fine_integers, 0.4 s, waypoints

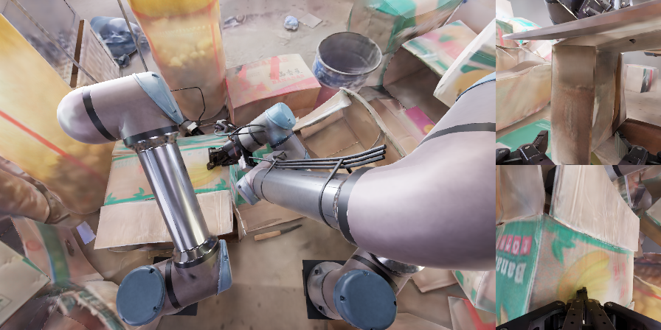R 366 146 316, -17 74 -65, -15 63 76, 0. L 465 142 169, -64 -74 -20, -76 65 0, 88. Camera 75 0 941, 43 2 -90, 2 -100 -2
36632,14626,31609,3126,-27589,-12674,0,46530,14235,16895,7630,-16493,6178,8760

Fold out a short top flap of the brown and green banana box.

36727,14512,31317,3063,-27641,-12564,12,46567,10145,17005,7634,-16531,6192,8748
